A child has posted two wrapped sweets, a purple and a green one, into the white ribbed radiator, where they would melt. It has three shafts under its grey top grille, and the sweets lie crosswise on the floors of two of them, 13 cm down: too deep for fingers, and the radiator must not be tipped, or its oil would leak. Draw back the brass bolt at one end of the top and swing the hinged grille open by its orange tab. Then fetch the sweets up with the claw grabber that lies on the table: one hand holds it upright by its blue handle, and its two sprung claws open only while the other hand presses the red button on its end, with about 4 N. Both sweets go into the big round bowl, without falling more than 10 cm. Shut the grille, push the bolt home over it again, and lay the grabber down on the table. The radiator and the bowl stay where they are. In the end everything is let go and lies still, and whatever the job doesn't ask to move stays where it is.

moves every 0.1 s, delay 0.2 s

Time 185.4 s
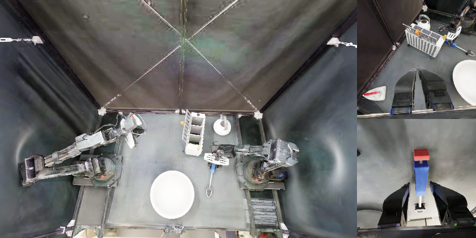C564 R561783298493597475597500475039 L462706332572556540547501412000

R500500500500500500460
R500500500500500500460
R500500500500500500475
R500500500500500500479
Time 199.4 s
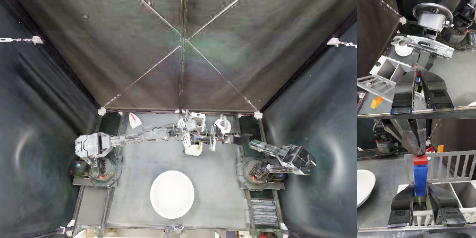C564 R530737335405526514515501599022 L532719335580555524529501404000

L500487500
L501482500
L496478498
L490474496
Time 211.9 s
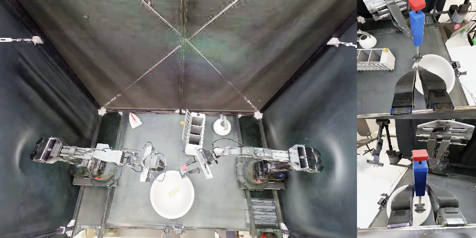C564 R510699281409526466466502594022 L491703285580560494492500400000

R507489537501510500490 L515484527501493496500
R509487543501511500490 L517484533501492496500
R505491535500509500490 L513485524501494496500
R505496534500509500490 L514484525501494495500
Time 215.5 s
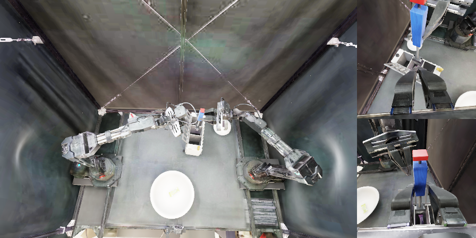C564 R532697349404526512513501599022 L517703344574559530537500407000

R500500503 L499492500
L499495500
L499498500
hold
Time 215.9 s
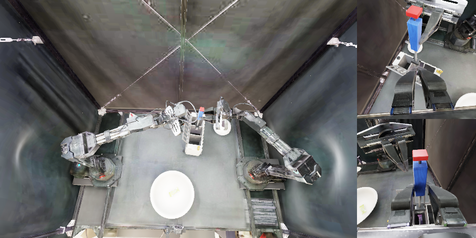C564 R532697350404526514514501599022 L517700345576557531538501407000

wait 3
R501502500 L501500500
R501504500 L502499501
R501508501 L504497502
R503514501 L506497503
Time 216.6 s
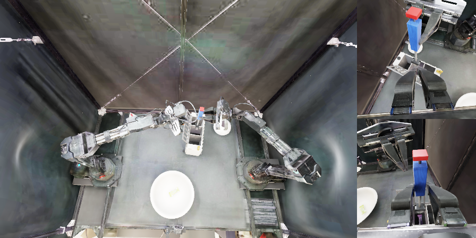C564 R532697350404526514514501599022 L517699345576557531537501407000

R503529500 L507498503
R503540499 L507499503
R502533499 L506500502
R502534499 L508503503
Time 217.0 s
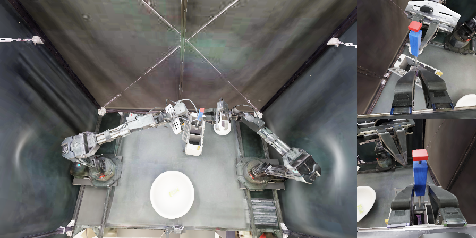C564 R532702351404525514514500599022 L518696345576557532537501407000

R502539499 L511504503
R502541499 L511504504
R502542498 L521510507
R502543498 L530516511
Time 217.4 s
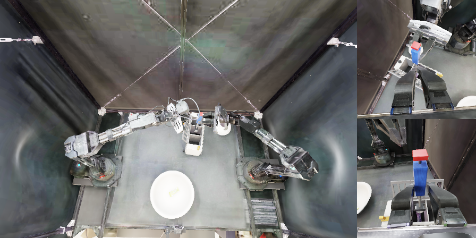C564 R532713351404525514514500599022 L520695346576557532538501407000

R502538497 L533524513
R502530496 L530526512
R502518496 L521520508
R502512495 L514519505
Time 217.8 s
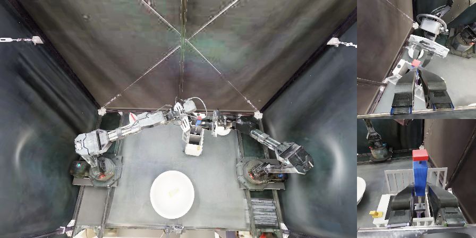C564 R532726352405526515515500599022 L530701351576557531538501407000

R502508495 L510519503
R502507495 L508520503
R502505495 L504523502
R502505495 L501523501
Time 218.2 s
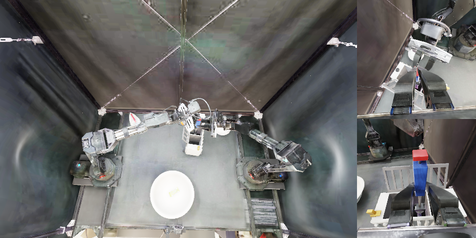C564 R532728352404526515516501599022 L534705352576556532537501407000

R502506495 L500521500
R502506495 L500519500
R502503496 L500516499
R501502498 L499517499
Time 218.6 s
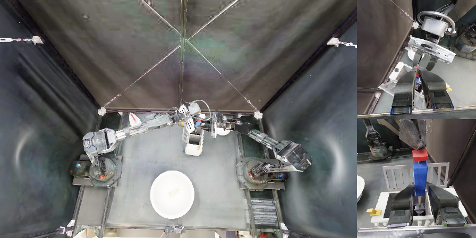C564 R533729351405526515515501599022 L535709352577556532537501407000

L499517499
L499516499
L499514499
L499513499
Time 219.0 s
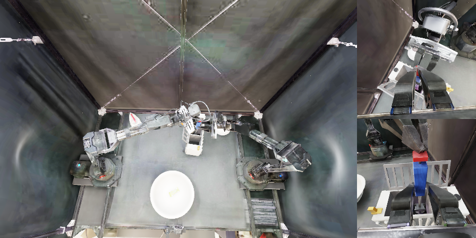C564 R533730351405526514515502599022 L535711352577555532537502407000

L499512499
L498512499
L498512499
L498512499
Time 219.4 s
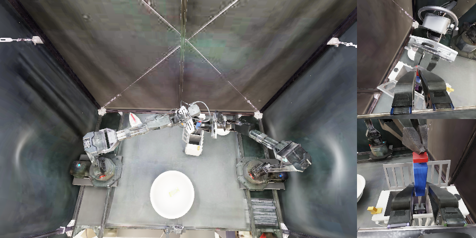C564 R533730351405527514515502599022 L535712352577555532537502407000

L499510499
L499509499
L499508499
R500502500 L499511499
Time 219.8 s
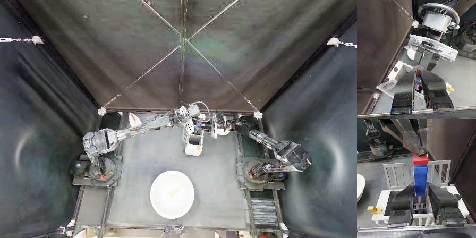C564 R533730351405527514515501599022 L535712352577556532537501407000

R500505500 L499515499
R500508500 L499518499
R500509500 L499519499
R499509500 L500519499
R499508500 L500519500
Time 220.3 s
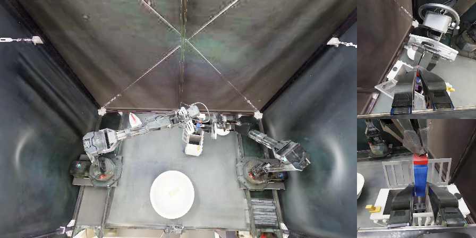C564 R533732351405527514515501599022 L535715352577555532537501407000

R499506500 L500517500
R499506499 L499516499
R499506499 L499518499
R500504500 L499516500
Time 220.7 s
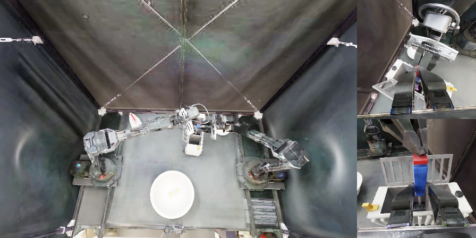C564 R533735351405527514515501599022 L535718352577555532537501407000

R500502500 L500513500
L499511500
L499512500
L499511500
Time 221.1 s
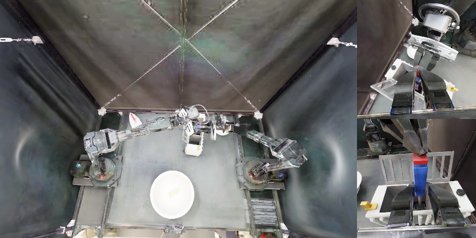C564 R533737351405527514515501599022 L535719352577555532537501407000

L499512500
L499512500
L499512500
L499512500
L499510500
L499508499
L500503500
L500498500
L500494500
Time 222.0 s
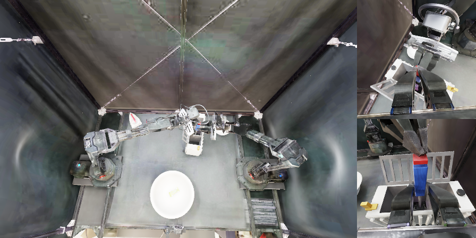C564 R533736351405526514515501599022 L535719352577555532537501407000

L500488500
L495484498
L489481495
L479477491
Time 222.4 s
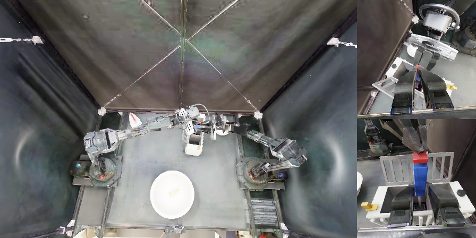C564 R533736351404526514515502599022 L534718352575558531538501407000

R500500500 L471476487
R500496500 L468476486
R500490500 L469477486
R500479500 L474482488
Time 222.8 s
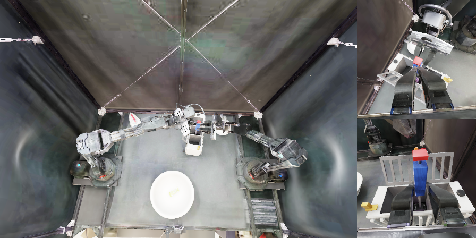C564 R533736351405526514515502599022 L525713349575559531538501407000

R499469501 L479485490
R499460501 L487485492
R499456501 L492484494
R500466501503499500490 L496488496
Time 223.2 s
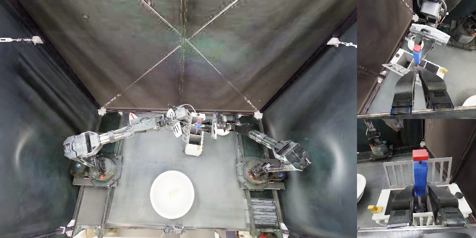C564 R533728350405527514515504599022 L517709346575558531538501407000

R500466501503499500490 L499487497
R500462502 L500485498
R500464503 L501484498
R500463504503501500490 L502480498501500497500
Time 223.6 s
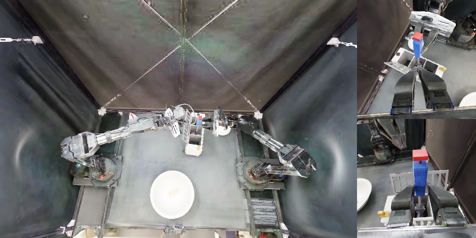C564 R533717350404526512514504599022 L516708345574559531538501408000

R500462504 L503479499501500497500
R500463503 L503478498501501497500
R500467503 L503479498501501497500
R501471503 L503481498501501497500
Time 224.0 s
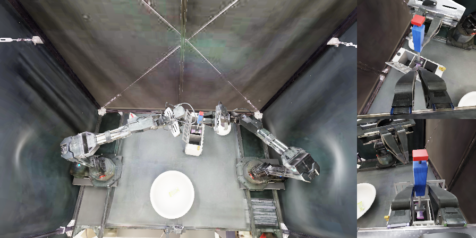C564 R533705350404526513514503599022 L515705346574559531538501408000

R500474503 L503482498501501497500
R501478502 L502483498501500497500
R501481503 L502485498502501497500
R500485503 L502485499502501497500
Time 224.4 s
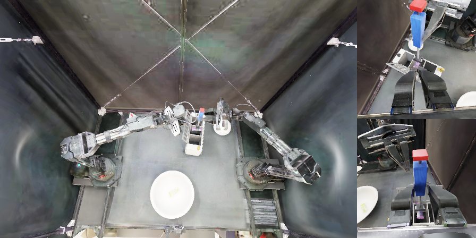C564 R533698350404527513514502599022 L516703345574559531538500408000

R500486504 L503485498501501497500
R500486504 L503485498
R501485503 L503484498501501497500
R501485503 L503485498502501498500
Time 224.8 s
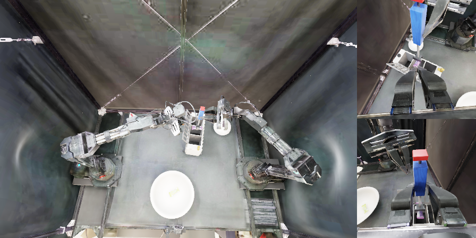C564 R533695350404527512513502599022 L516702345574559531538500408000

R501488503 L502486498502501498500
R501491503 L502488498
R501493504 L503488498501501497500
R501493504 L503488498501501497500
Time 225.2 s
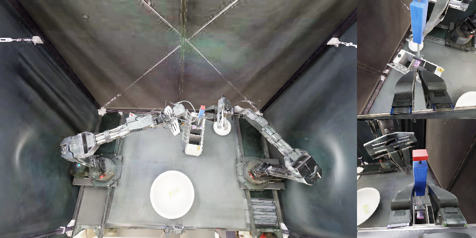C564 R533693350404527512513502599022 L515702346574559531538501408000

R500495503 L503488498501501497500
R500498502 L502491499
L502493499
L501496498
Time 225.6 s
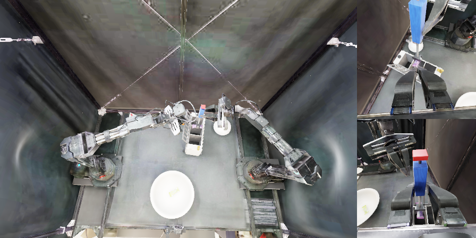C564 R533691350404526513514501599022 L516700345575558531538501408000

L501498499
hold
hold
hold
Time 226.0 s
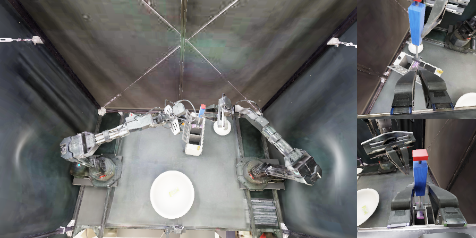C564 R533691351404526513514501599022 L516699345576557531538500407000

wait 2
R497500492500498500490 L496501492500501500500
R493500484500496500490 L493501485500503500500
R488500471500494500490 L486503475500505501500
R483502461500491500490 L482507469500506501500
R482504457499490500490 L481508466500506501500
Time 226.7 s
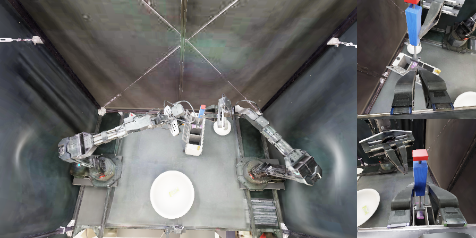C564 R531690348404525511512500599022 L514697341578556529535501406000

R482507456499491499490 L481508465500507502500
R482507456499491499490 L481510466500507502500
R482507456499490499490 L480511466499507502500
R487508467499492498490 L485511474499505502500
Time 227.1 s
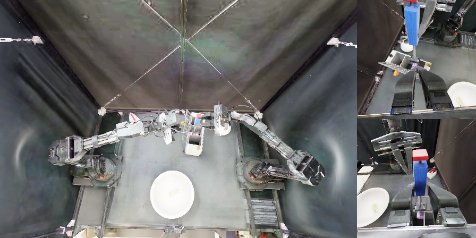C564 R525689334403524501501500600022 L508697329580555523527501404000

R488508467499493498490 L486511474499505502500
R486507464499493498490 L484512472500506503500
R483507457499491499490 L482512467500507503500
R487507465500492499490 L486512474500505503500
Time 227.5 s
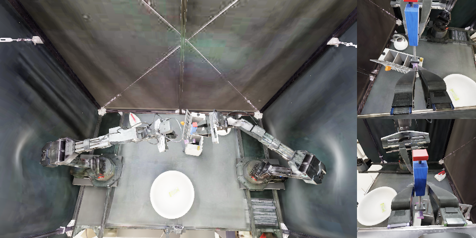C564 R521689324403525494494501600022 L504697320582555518521501402000

R487509467500492499490 L486514475499505503500
R485510466500492498490 L484514473499506503500
R482512459499491498490 L482513467499507503500
R485512468500493498490 L486514475499505503500
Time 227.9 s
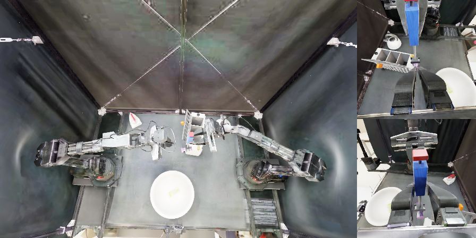C564 R516689312404524486485500599022 L499696310583554512513501401000

R485515470500492498490 L487514477499505504500
R483519470500491498490 L486514477500505504500
R481522463500490499490 L485514473500507504500
R486517471499492499490 L490513480500505503500
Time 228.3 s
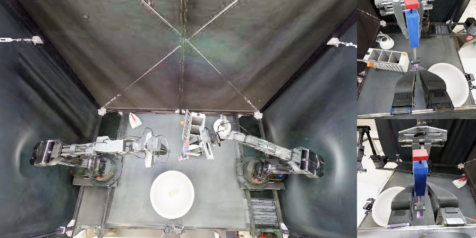C564 R511693300406525476476500597022 L493696299584554505505501400000

R486521472499492499490 L490513482500505504500
R485528472499491498490 L489514480500505504500
R483533466499490498490 L487514476500507504500
R488528472499492497490 L490514481500505504500
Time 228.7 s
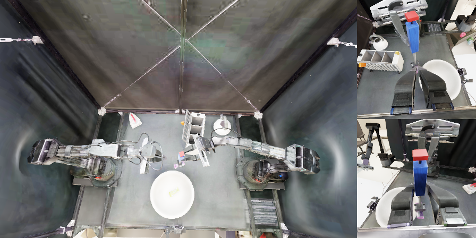C564 R505697292408524468467500594022 L489696292584554499497501400000

R489530472499492497490 L491514482500505504500
R488533471500492498490 L491514480500506504500
R486537467500491498490 L490514477500507504500
R491530474499493497490 L493513484500504504500
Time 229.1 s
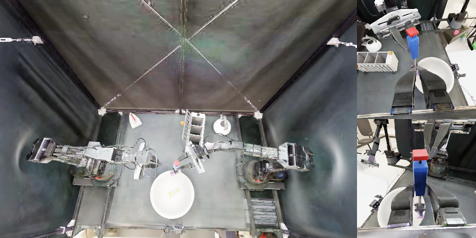C564 R501703284411524461460500592022 L485695285584554493491501400000

R493533477499494497490 L498514486501504504500
R493538478499494498490 L502515485501504505500
R493543476499494498490 L503515484501504505500
R496545477499495497490 L514518483501503504500
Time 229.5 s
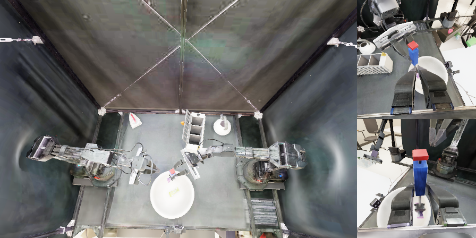C564 R496712277414524455454499589022 L483695279583554487484501401000

R498545481499496497490 L525521484500503503500
R501538487499497498490 L533527488
R503529490498498498490 L532530492
R504519492498498498490 L524525496
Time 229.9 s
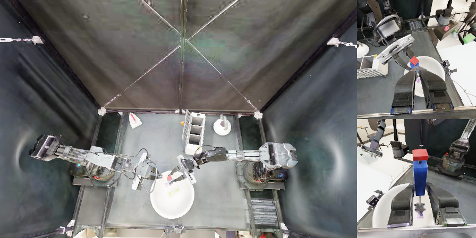C564 R493726272416525452450499587022 L489700272582555483479501402000

R505513492499498498490 L517524499
R505511492500498498490 L512526501
R506510492 L508529502501499503500
R506510493 L504529502501499503500
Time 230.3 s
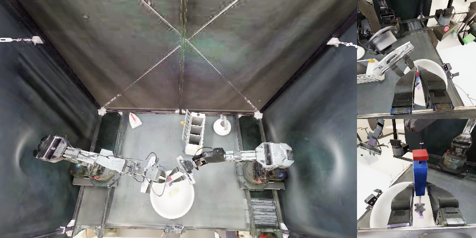C564 R493728272416525452451500587022 L495705270582554482478500402000

R505509492500497499490 L502527503501499503500
R505509492 L501525503501498503500
R504506494 L501524503501498504500
R503504496 L500522502501499504500
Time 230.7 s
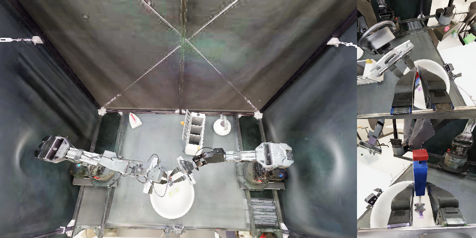C564 R494730271416525451450501587022 L496709270582554483479501402000

R501502498 L499522501501500504500
L499523501501500504500
L499522502501500504500
L499519502501500504500
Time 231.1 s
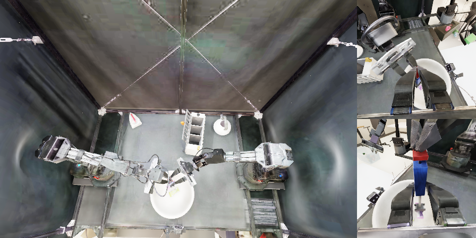C564 R494731270417526450449501586022 L497711271582554483479501402000

L499518502501499504500
L499518503501499504500
L499518503501499504500
L498518503501499504500
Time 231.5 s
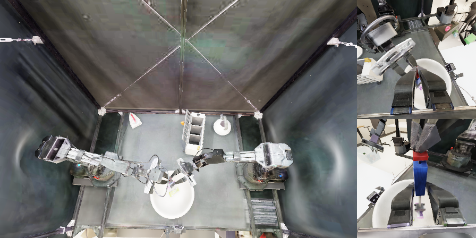C564 R494731270417526450449501586022 L497712270583554483479501402000

L499514503500499504500
L499510502500499503500
L499509501
R500498501 L499507501
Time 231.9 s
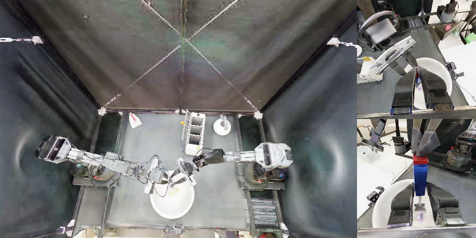C564 R494732270417526450449501586022 L497714270582555483479501402000

R500497501 L499507501
R500497500 L499507501
R500498500 L499507501
R500497500 L499503501
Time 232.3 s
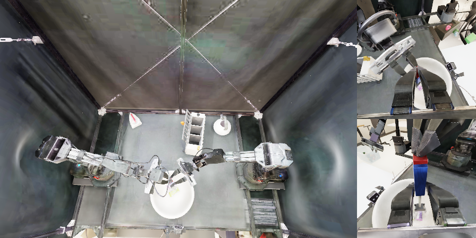C564 R494732270417526450449501586022 L497714271582555483479501402000

R500496500 L500499501
R500493500 L498489501
R500490500 L497479501
R500484500 L487471503
R499479500 L479464504
R499482501 L483471504
